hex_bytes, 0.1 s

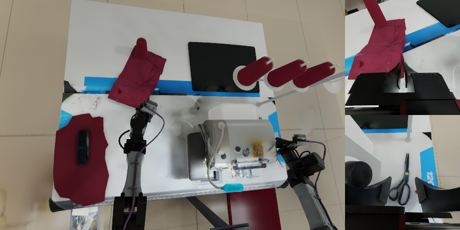R 696 760 47, -4 47 88, 100 2 4, 69. L 32 795 214, 27 26 93, 95 11 -31, 9. Camera 852, 20 96 20, 98 -20 0

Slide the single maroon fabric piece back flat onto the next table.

80080080080080080033682879F89B8138087FBFFF
